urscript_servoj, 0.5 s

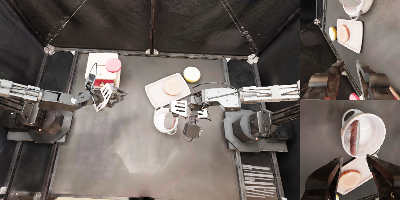R joints -4 -9 34 0 51 -93, 28 -135 131, 0 24 -97, 3 97 24, 40. L joints 0 -18 53 -102 -28 -3, 95 109 164, 46 -66 -59, -29 52 -80, 25. Camera -199 -5 871, 37 0 -93, 4 -100 2
servoj([-0.0656, -0.1606, 0.5888, -0.0013, 0.8908, -1.6184]) # right
rq_move(82) # right
servoj([-0.0059, -0.3097, 0.9190, -1.7852, -0.4845, -0.0509]) # left
rq_move(147) # left

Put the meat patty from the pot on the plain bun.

rq_move(87) # right
servoj([-0.0091, -0.2889, 0.9162, -1.7952, -0.4978, -0.0427]) # left
rq_move(150) # left
